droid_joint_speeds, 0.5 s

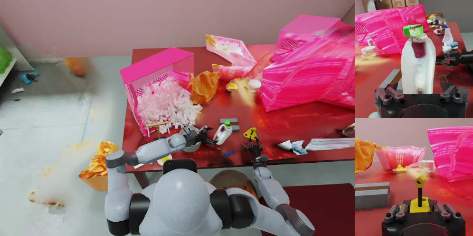R joints -82 35 22 82 58 22 2, 509 -557 52, 97 -16 -18, -16 -99 1, 39. L joints 8 -72 51 -85 -45 14 4, 495 -276 142, 31 -89 -34, -95 -29 -11, 89. Camera -115 19 1256, 56 -4 -83, -6 -100 0

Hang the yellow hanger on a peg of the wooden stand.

[0.05, 0.04, -0.02, -0.02, 0.00, -0.03, 0.04, 0.58, 0.00, 0.00, 0.00, 0.00, 0.00, 0.00, 0.00, 0.00]
